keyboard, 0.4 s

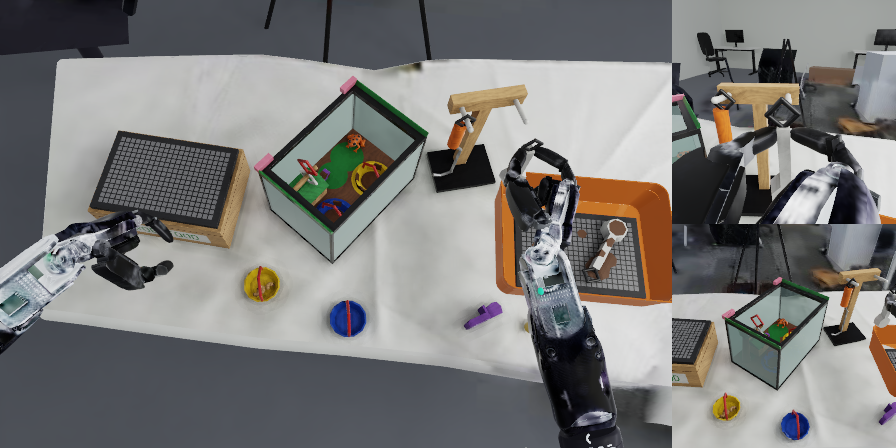R 254 596 340, -18 4 98, 98 -1 18, 9, tips 20 7 147, 12 44 143, 0 30 93, -13 21 91, -33 33 92. L -230 661 221, 76 64 11, -15 0 99, 29, tips 18 12 147, 29 63 137, 28 31 78, 40 30 74, 52 31 72. Camera 770, 0 93 37, 100 0 0

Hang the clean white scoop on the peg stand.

R> a1 f2 w9 x9 L> z7
